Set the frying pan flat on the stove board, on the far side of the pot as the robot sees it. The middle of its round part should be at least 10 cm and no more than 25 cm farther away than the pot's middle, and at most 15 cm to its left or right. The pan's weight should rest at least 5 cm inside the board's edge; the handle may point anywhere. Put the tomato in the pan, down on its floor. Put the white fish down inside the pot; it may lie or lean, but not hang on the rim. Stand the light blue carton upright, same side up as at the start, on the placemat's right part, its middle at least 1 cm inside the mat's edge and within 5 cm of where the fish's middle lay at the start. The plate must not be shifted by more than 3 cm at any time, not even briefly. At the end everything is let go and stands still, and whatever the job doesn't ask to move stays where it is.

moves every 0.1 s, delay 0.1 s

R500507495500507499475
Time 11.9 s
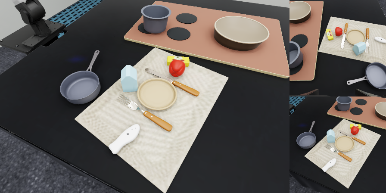C553 R456539379567568470460499408073

R500515491499514498475
R500523487499521497486
R497533484499526498507
R496536481499529498500
R495534478498531497500
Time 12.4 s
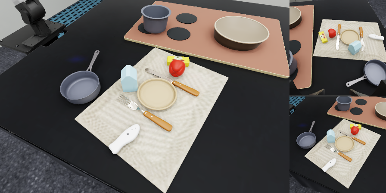C553 R457545376563565458444501417047

R496532478497532496500
R497533477497532497500
R497536478497533498500
R496540478498533499500
R493542479497533500500
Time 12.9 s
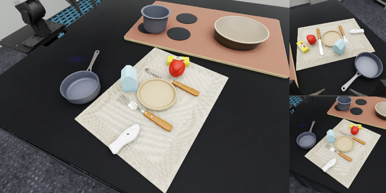C553 R458553370548560436419503442047

R492542479497532500500
R491541479496532500500
R490541480496532501500
R489541482495532501500
R489537483495530501500
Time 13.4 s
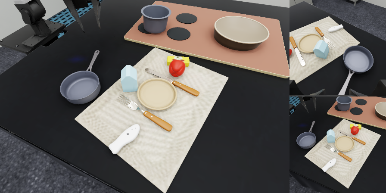C553 R458565362523557421403503474047

R490525488495523501500
R490518489495520501500
R490515490496518502500
R489518491497517504500
R487521494498515506500
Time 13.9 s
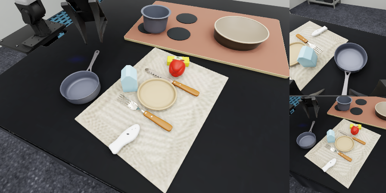C553 R459571358506553416400508498047

R484519496498512507500
R484517496498511508500
R485516496498510508500
R486517495499510507500
R485518495499510508500
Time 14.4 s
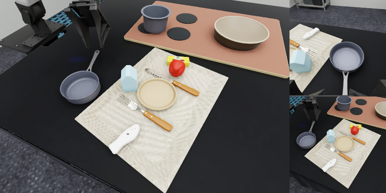C553 R458574356496552415401508509047

R485516497499509508500
R486513498499506508500
R486510499499504508500
R486509499499503508500
R487509499499503508500
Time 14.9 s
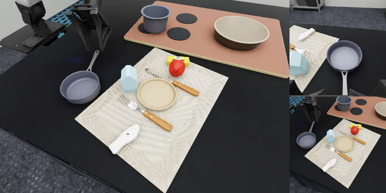C553 R458576356492552415401508514047

R487509499500502508500
R489509500500502507500
R492506500500501505500
R495503499500501503500
R498501499
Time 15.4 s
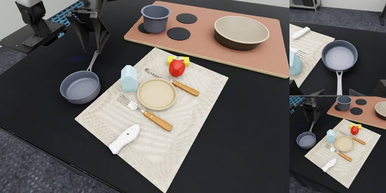C553 R455578356487551415401502516047

hold
hold
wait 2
R500507493
R498514486
R498520482
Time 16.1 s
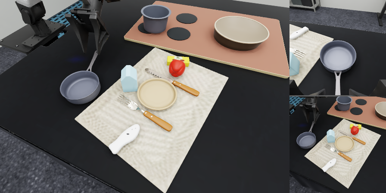C553 R454579354485551415402501518047

R498523483
R499523488500497500500
R502519491501496500500
R503516493501496499500
R504513495501497499500
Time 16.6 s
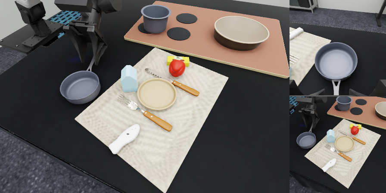C553 R452584347484549415402501519047

R502514497501497499500
R501515498502497500500
R500516498502497500500
R499516497502497500500
R500514499503497500500
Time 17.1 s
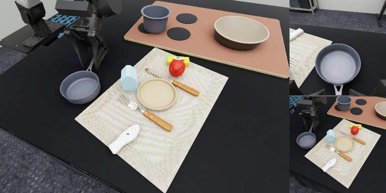C553 R452586345484548414402501519047

R500512502503497500500
R502510503503497499500
R502509504503496499500
R502510504503497499500
R501510505503497500500
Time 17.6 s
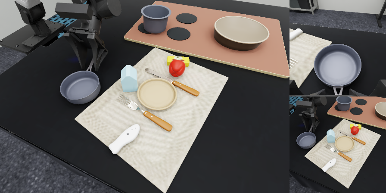C553 R452587344484548414402501519047

R501508504503497500500
R501505503
R501503502
hold
hold
